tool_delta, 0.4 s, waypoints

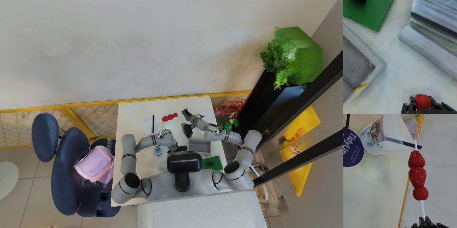R 55 1056 653, -42 55 72, -30 -83 47, 5. L -11 1244 442, 10 99 8, -78 13 -61, 31. Camera 1277, -2 85 52, 100 2 0

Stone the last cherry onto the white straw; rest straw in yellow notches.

R500500500500500500495 L446509368527505458469
